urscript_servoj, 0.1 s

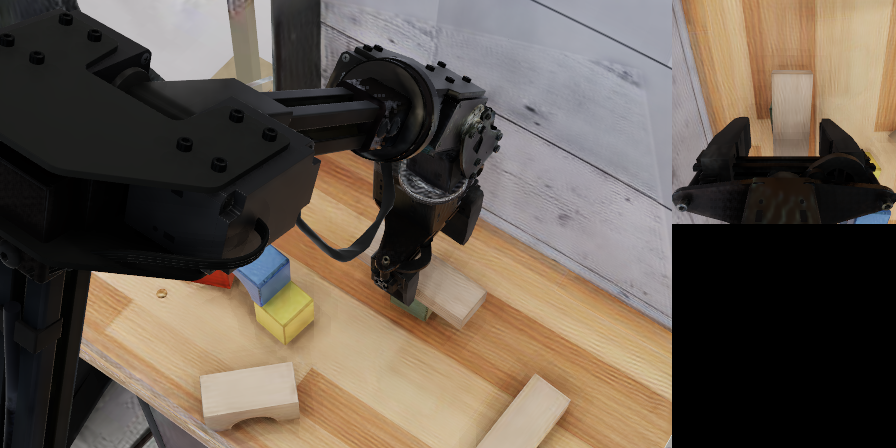R joints 0 25 17 3 47 -88, 341 -9 54, 2 0 -100, -100 8 -2, 56. Camera 20 -158 649, 44 30 -85, 57 -82 0
servoj([-0.0056, 0.4397, 0.3017, 0.0454, 0.8138, -1.5411])
rq_move(0)

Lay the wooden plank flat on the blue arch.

servoj([-0.0066, 0.4515, 0.3199, 0.0482, 0.7954, -1.5522])
rq_move(17)
